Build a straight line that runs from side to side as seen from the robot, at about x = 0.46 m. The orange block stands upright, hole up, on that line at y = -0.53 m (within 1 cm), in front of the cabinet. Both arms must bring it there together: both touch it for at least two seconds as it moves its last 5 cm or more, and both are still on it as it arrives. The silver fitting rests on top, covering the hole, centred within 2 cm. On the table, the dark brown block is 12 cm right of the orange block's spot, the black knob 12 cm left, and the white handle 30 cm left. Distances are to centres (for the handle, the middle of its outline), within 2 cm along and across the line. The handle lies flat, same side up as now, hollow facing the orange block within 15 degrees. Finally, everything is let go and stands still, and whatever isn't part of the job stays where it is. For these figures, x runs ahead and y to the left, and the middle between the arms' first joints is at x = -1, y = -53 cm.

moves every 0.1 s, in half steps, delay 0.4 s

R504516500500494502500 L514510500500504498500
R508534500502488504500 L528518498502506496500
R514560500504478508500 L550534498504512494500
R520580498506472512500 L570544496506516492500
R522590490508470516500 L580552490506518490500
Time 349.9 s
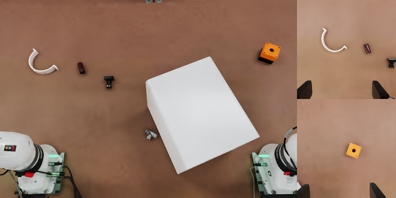C567 R638626415501600506600499493089e633589298 L373630406496600500600504503089e369587291

R520590482508468518500 L584552484508520488500
R518588476510468518500 L582550478508520488500
R514584476512468518500 L580548476510520488500
R512584478514468518500 L578546476510520488500
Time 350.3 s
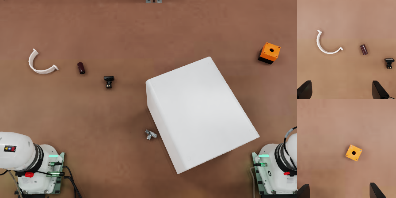C567 R641637417498600506600502505089e634589297 L381637408498600501600502497089e370587291

R512584478514468518500 L578546476510520488500
R512584480514468518500 L578546476510520488500
R514584482514468518500 L578546478510520488500
R514582484516468516500 L578546478510520488500
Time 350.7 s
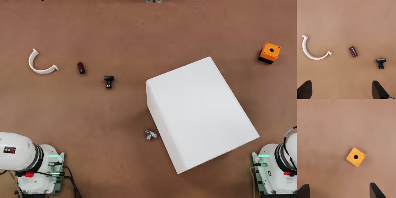C567 R645651416490599508597508522089e635588294 L393645407502600503599498489089e371587288

R514582484516468516500 L578546480510520488500
R514580486518468516500 L576546480510520488500
R514580488518468516500 L576546480512520488500
R516582492518470514500 L576544480512520488500
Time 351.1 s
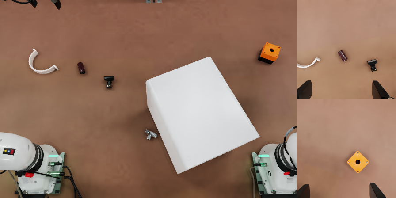C567 R648666415482598510591513539089e636588292 L405653406507600506598494480089e371587286

R516584494518470514500 L576544480512520488500
R518586498518470514500 L576542480512520488500
R520590502518470512500 L576542480512520490500
R522590504518472512500 L576544482512520490500
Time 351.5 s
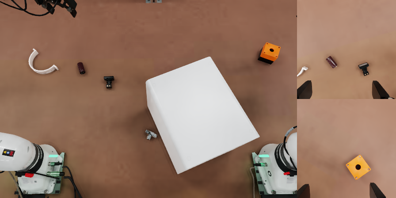C567 R651679413474596513582515554089e638588292 L417662405512599510595491471089e372587285

R522590506520472512500 L578544484510520490500
R524590506520472512500 L578546488510520490500
R526590506520472510500 L580548492510520490500
R526590506520472510500 L582552496510520490500
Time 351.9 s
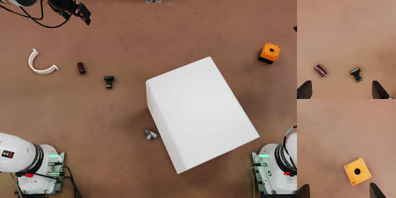C567 R654694412465592515570515570089e639589297 L430670403517598514591489461089e373587285

R526590506522474510500 L584554498510520490500
R526592506522474510500 L584554498510520490500
R528592506522474508500 L584554498510520490500
R526584506522476506500 L584552498510518490500
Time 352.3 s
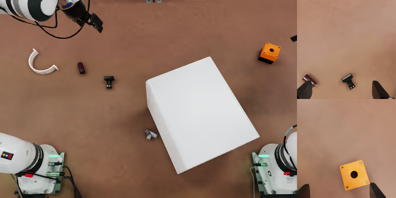C567 R656706412458589517559512580089e640591303 L440677402521596517588489453089e374587286

R524576508520478506500 L584552498510518490500
R518556512518484506500 L584552500510518490500
R514540516514488504500 L584552500512520490500
R510518520510494504500 L584552500512520492500
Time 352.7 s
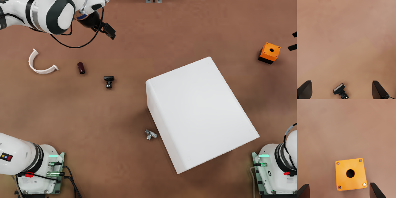C567 R659720411451585519546507588089e641594312 L452685401526595519583488445089e377588290

R506502522508498502500 L584554500512518492500
R502494522506500502500 L584554498512518492500
R502490520506500504500 L584554500512518492500
R502492518506500504500 L582554500512518492500
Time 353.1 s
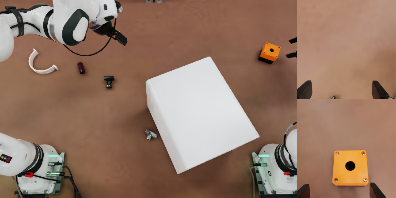C567 R662729410448583520539502592089e643597319 L465694400532592523576489437089e381589297

R502492518506500504500 L582552502514518494500
R502494514 L584552504514518494500
R500498508 L586550506514520496500
R500500504 L590550508514520496500
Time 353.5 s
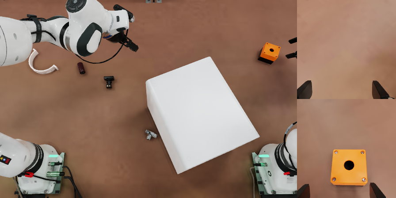C567 R662729411448583521539501592089e643597319 L475701399536590524572490431089e385591303

L592548512516518494500
L590546514516516494500
L582544516514514494500
L570536516510510496500
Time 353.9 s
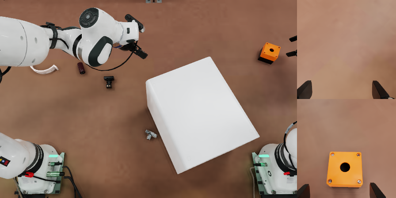C567 R662728412447582522539500592089e644598320 L486710397540588527566493425089e390595310

L560526518508508496500
L550518518508506496500
L544512518508504496500
L536510516508504498500
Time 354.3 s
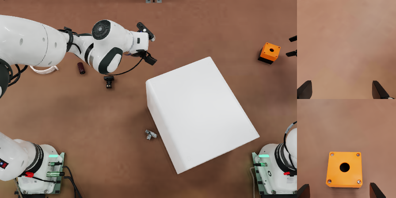C567 R662728412447582522539500592089e644598320 L497717396545585529559496419089e396599316

L534508514506502498500
L528504514
L528502514504500496500
L526502514504502496500
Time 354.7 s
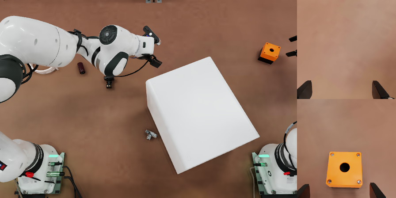C567 R662728412447582522539500592089e644598320 L502721396546584529556498417089e400603319

L528504514506502496500
L524504512
L522502512
L518498512
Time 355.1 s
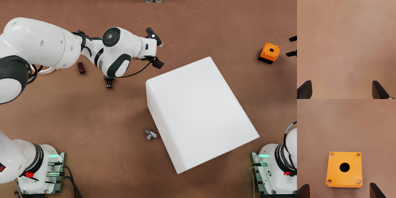C567 R662728412447582522539500592089e644598320 L504722396547583530555499416089e402604320

L516496514
L514494514
L514494514
L512496512
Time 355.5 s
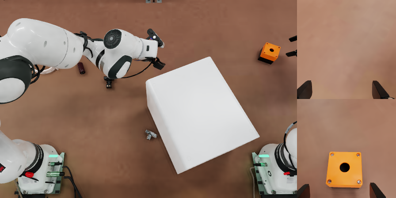C567 R662728412447582522539500592089e644598320 L505723396548583530554500416089e403605320

L510500508
L506502504
hold
hold
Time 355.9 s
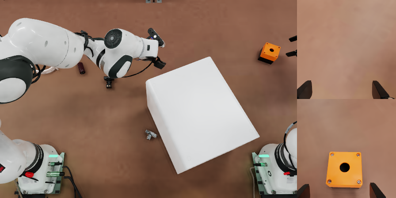C567 R662728412447582522539500592089e644598320 L506722398548582531554500416089e404606321

hold
L498496498
L498496498
L498496498
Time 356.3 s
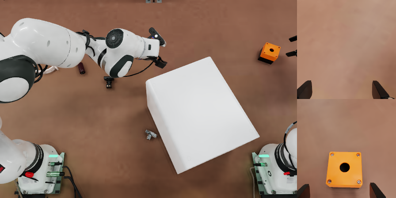C567 R662728412447582522539500592089e644598320 L507723398548582531554500416089e404606321

L496498498
L496498498
L496498498
L496498498
L496498498
L496498498
L496498498
L496498498
L496498498
L496498498
L496498498
R488508504500502500500 L496498498
R478514512500504500500 L496498498
R466532518500508500500 L496498498
R458548524498508498500 L496498498
R466562520498508496500 L496498498
R478572514496506496500 L496500498
R492566510496504496500 L496500498
R502558508 L498502498
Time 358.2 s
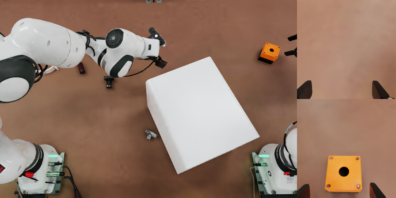C567 R658729414446581524541500591089e643598321 L507722398548582532554500416089e404606321

R506542508
R506530512
R504522514
R504520514
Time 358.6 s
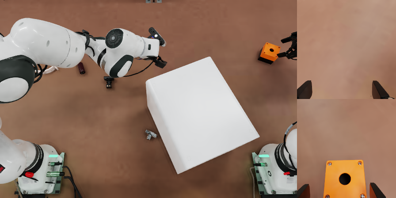C567 R655736414447581524543501591089e642600324 L507722398548582532554500416089e404606321

R504520514
R504520514
R504518512
R502516512
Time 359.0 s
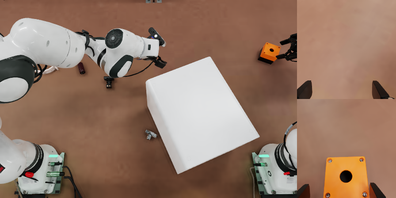C567 R655736414447581524543502590089e642600325 L507722398548582532554500416089e404606321

R502520510
R502526506
R502528504
R502528500
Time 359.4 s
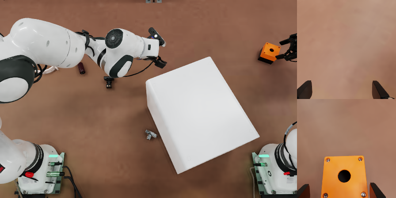C567 R656739415448582524543501590089e642601327 L507722398548582532554500416089e404606321

R502524500
R504518500
R504514500
R504510502
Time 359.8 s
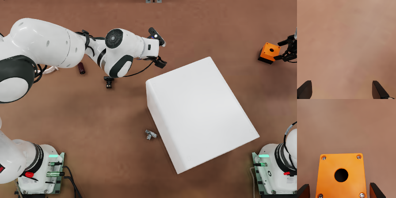C567 R656743416448582524543501590089e642603329 L507722398548582532554500416089e404606321

R504508500
R504506500
hold
hold
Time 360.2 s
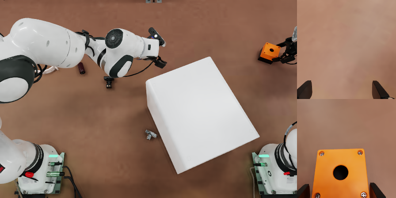C567 R656746416449582523542501591089e643605331 L507722398548582532554500416089e404606321

R502496500
R502494500
R502494500
R502494500
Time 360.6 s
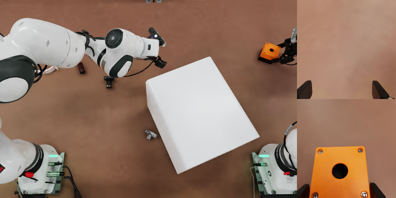C567 R656748416449582523542501591089e643606332 L507722398548582532554500416089e404606321

R500494498502500500460
R498496498500500500460
R496496498500500500460
R496496496500500500460
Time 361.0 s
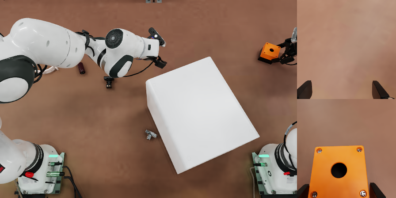C567 R656748416448582524543501590089e643606332 L507722398548582531554500416089e404606321

R496498496500500500460
R498498496500500500460
R498498496
R500498496
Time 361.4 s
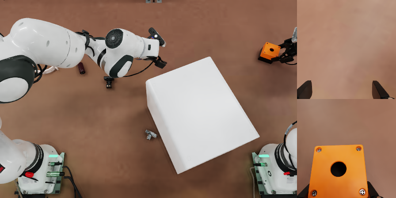C567 R656747417448582524543500590076e643606332 L507722398548582531554500416089e404606321

R498498496
R498498496
R498498496
R500498496
R500496496
R500496498
R500496498
R500496498
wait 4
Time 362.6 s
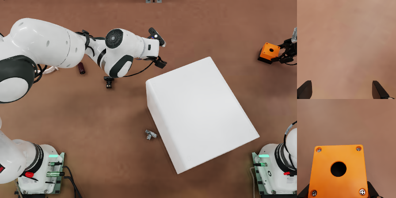C567 R656747416448582524543500590076e643606332 L507722398548582531554500416089e404606321

hold
hold
R494486500
R488472500500498500490
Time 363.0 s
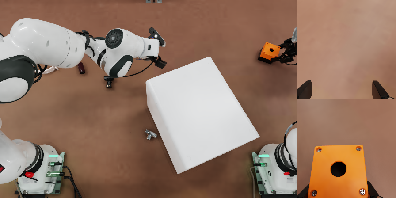C567 R656747416448582524543500590076e643605331 L507722398548582531554500416089e404606321

R460470498500490498490
R432472494498484496490
R408482490496478494490
R398494486494474492490
R400500484494474490490
R406504484492476490490
R410504484492476490490
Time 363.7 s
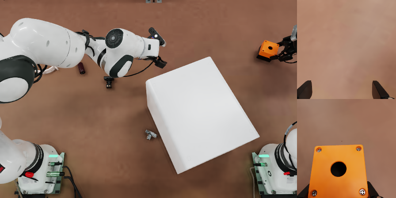C567 R649743417447581524538498592076e641603329 L507722398548582531554500416089e404606321

R410502486492478492490
R410500486494478492490
R410500488494478492490
R410500488494476492490
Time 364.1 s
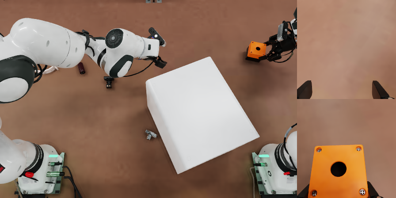C567 R631743416447583516524497597076e636602328 L507722398548582531554500416089e404606321

R410500488492476492490
R410502490492478492490
R410502494494478492490
R410502498494478492490
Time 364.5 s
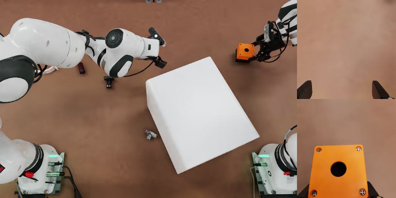C567 R619743415447584510514497599076e632601327 L507722398548582531554500416089e404606321

R410500502494478494490
R410500504494478494490
R410504508494476494490
R408506508494476496490
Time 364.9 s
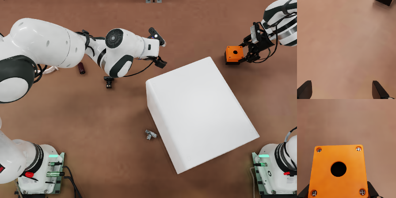C567 R602743412447585501500498600076e628601327 L507722398548582531554500416089e404606321

R406510508494476496490
R406516508492476496490
R406520508492476496490
R404522510490476498490
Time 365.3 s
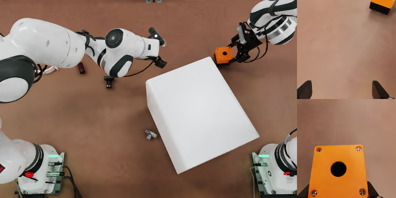C567 R590741411448585497489498599076e624601327 L507722398548582531554500416089e404606321

R402522510490476498490
R402522512490476498490
R402522512490476498490
R402522512492476498490
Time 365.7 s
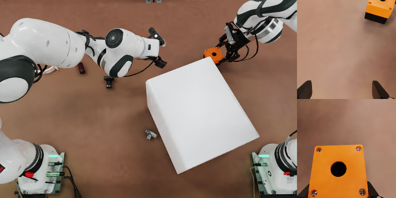C567 R574740409449585490476497597076e620603328 L507722398548582531554500416089e404606321

R402522512492476498490
R402524510492476500490
R402524510490476500490
R402524510490476500490
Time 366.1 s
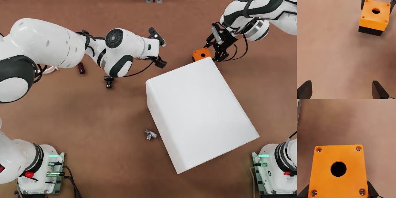C567 R562740409449584484466497594076e617606331 L507722398548582531554500416089e404606321

R402524512490478498490
R406520512492480498490
R414518512492484498490
R428516512492488496490
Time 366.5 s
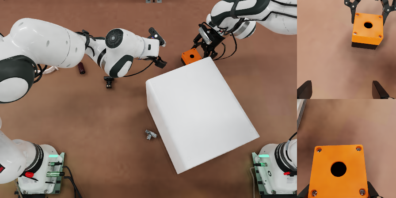C567 R547740408449583477454497589076e612610334 L507722398548582531554500416089e404606321

R444514512492492496490
R456512512494496494490
R464512512494498494490
R472512510494498492490
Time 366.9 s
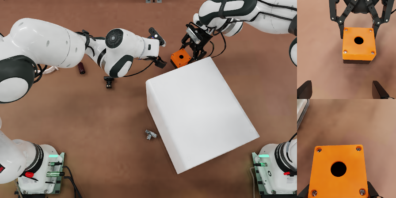C567 R534740408450582472447497585076e609614337 L507722398548582531554500416089e404606321

R474514508494500492490
R480516508494500492490
R480518508494500494490
R480518508494500494490
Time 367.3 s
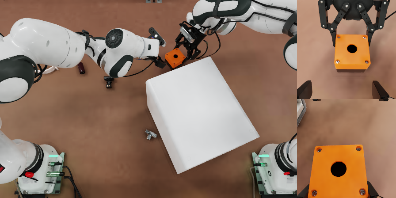C567 R528738408450581471446496584076e606616338 L507722398548582531554500416089e404606321

R478516510494500494490
R482518510494500492490
R486520510494500492490
R490522510494500492490
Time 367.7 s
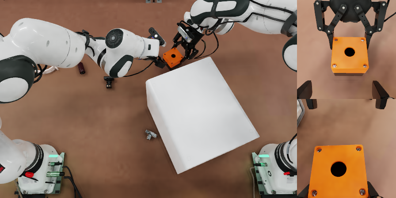C567 R526737408450581471445496584076e606616338 L507722398548582531554500416089e404606321

R494522510494500492490
R496522510494500492490
R496522510494500492490
R494518510494500494490
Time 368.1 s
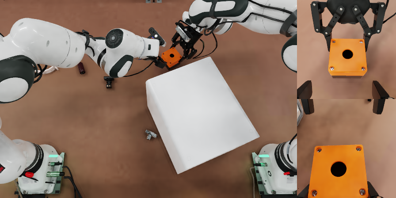C567 R525737408450581471446496584076e605617338 L507722398548582531554500416089e404606321

R492510512
R492502512
R494496508
R498492502
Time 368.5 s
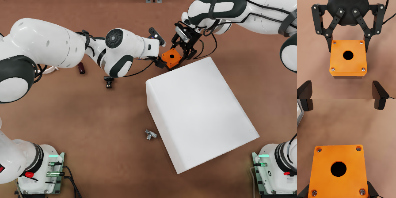C567 R525740408452582469445500584076e605618339 L507722398548582531554500416089e404606321

R502492498
R502494496
R504496494
R504496494
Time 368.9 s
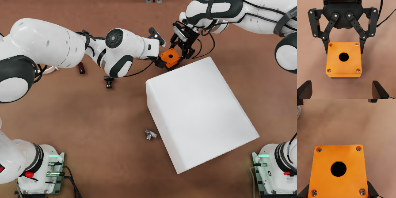C567 R524740410452582468446501584076e604621341 L507722398548582531554500416089e404606321

R504496494
R504496494
R504496494
R504496494
R504496494
R504498494
R504500494
R504500496
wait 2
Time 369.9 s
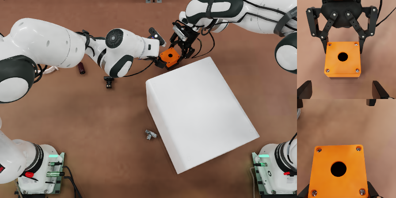C567 R524740409452582468445501584076e604620341 L507722398548582531554500416089e404606321

hold
hold
hold
L506512502
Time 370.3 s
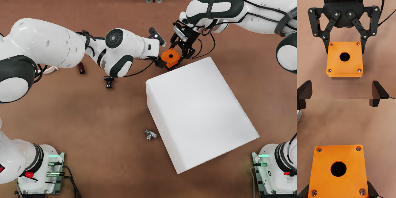C567 R524740408453582468445501584076e604620340 L507722398548582531554500416089e405606321

L514524506
L522536510
L528544516
L530544520
L528542522
L526538522
L524532522
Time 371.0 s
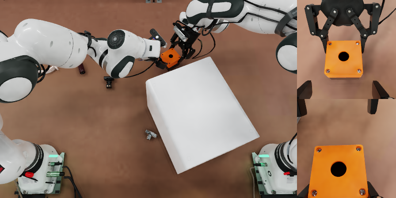C567 R524740409453582468445501584076e604620340 L509726398548582531554500416089e407609323

L522528520
L520522518
L516514516
L514510514
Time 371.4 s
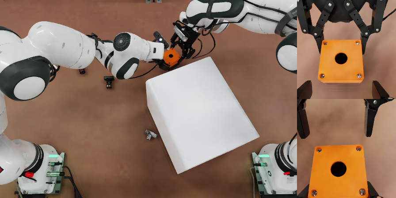C567 R524740409453582468446501584076e604620340 L513733400547583530554500416089e411614326

L512510514
L508506512
L508508510
L508508510
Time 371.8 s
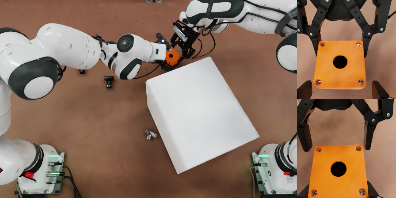C567 R524740409453582468446501584076e604620340 L514736402548583530554499416089e413617327

L508506510
L508504510
L506502508
L504500508
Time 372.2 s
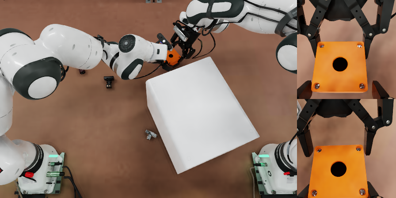C567 R524740409453582468446501584076e604620340 L515738402548583530554499416089e414619328

L502498506
L502496506
L502496506
L500498504
